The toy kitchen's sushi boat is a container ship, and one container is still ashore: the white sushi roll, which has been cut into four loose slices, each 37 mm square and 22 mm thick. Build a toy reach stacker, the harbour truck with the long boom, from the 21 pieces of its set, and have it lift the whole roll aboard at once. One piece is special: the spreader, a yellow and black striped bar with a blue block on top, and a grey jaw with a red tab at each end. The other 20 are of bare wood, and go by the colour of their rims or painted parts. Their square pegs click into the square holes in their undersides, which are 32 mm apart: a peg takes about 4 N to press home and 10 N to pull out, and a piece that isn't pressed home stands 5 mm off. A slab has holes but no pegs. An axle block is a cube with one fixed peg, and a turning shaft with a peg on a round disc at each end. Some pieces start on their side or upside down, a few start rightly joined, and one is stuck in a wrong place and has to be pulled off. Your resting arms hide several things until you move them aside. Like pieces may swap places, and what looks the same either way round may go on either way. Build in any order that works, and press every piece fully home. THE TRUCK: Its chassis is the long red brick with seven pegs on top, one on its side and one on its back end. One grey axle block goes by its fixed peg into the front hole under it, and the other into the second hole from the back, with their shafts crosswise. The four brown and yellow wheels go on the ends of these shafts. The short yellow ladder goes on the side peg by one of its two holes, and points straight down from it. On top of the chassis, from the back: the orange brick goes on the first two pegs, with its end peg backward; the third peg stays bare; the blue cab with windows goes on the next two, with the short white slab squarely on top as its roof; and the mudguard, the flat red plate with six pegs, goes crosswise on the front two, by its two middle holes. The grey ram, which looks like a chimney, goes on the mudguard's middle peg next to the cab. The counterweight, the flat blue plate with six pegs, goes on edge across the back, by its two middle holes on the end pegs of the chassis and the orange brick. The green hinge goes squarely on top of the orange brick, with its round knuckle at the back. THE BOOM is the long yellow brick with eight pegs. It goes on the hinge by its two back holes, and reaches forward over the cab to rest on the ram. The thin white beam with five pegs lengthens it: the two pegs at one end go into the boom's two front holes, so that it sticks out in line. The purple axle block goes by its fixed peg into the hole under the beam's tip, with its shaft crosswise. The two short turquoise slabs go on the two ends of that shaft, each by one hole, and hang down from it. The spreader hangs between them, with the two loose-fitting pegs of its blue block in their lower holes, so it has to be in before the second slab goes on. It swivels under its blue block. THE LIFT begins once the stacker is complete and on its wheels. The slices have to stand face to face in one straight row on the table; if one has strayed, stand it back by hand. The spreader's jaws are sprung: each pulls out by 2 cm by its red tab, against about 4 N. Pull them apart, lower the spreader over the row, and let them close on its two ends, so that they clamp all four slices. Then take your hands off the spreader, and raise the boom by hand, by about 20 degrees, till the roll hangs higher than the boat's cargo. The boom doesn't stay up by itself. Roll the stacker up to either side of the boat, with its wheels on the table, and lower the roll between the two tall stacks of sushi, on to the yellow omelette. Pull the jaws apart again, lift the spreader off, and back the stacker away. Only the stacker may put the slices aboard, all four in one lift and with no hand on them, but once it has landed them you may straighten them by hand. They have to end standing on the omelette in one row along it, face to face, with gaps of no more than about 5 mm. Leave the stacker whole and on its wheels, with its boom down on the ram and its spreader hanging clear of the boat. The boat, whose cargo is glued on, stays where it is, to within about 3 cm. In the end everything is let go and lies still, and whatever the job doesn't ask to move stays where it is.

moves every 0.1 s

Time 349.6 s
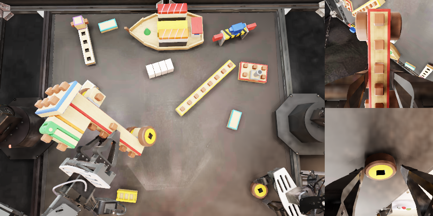C582 R584676204475596490535499406058 L476622251543555572577436503031

R499505504
R499505505
R499505505
R499505505
R500505505
R500505504
R500504504
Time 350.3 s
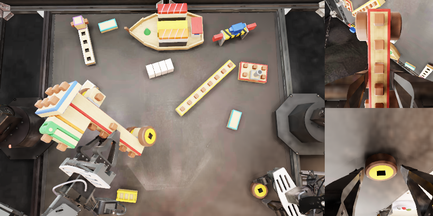C582 R584677205475596490535500406058 L476622251543555572577436503031

R499503503
R500503504
R500503503
R500503503
R500503503
R500503503
R500503503
R499503503
R499502502
R500501502
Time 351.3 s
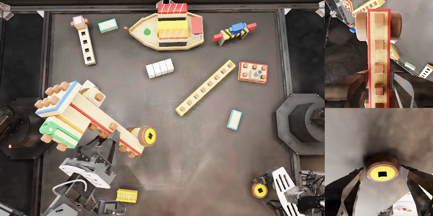C582 R584677205475597491535500406058 L476622251543555572577436503031

hold
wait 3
R500501501500500499460
R500501501500500499460
R500501501500500500460
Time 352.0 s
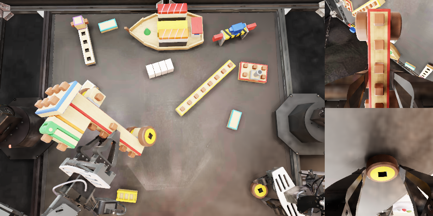C582 R584677205476597491536500407051 L476622251543555572577436503031

R500501501500500500460
R500501501500500500460
hold
hold
R500501502
R500501502
R500501502
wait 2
R501501501
R501501501
hold
R501493501
R501484501
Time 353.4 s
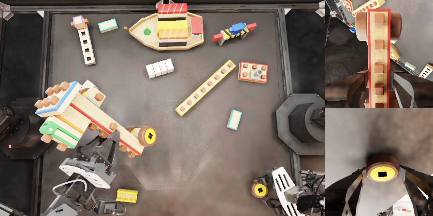C582 R584676206476597491536500407051 L476622251543555572577436503031

R495472503499502501490
R487464504498503502490
R473460511495505503490
R463459518494507505490
